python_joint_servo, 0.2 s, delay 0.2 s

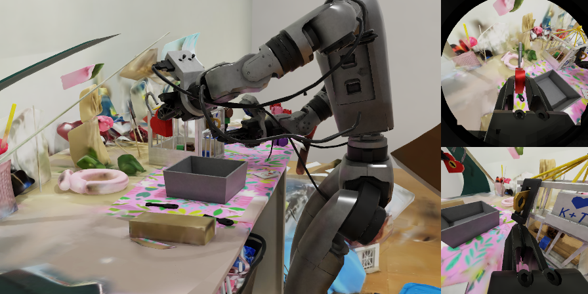R joints -10 -12 35 24 11 -31 8, 264 7 73, 75 65 -9, 65 -76 -1, 0. L joints 10 93 -12 20 -82 -16 -45, 284 314 186, 77 -49 -42, -54 -84 0, 16. Camera -66 1226 368, 26 -94 -24, -96 -26 0
right.servo_j([-0.182, -0.201, 0.617, 0.423, 0.199, -0.542, 0.142])
right.gripper.move(0.000)
left.servo_j([0.169, 1.629, -0.210, 0.344, -1.435, -0.285, -0.779])
left.gripper.move(0.016)

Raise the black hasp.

right.servo_j([-0.123, -0.217, 0.642, 0.347, 0.160, -0.554, 0.111])
left.gripper.move(0.000)
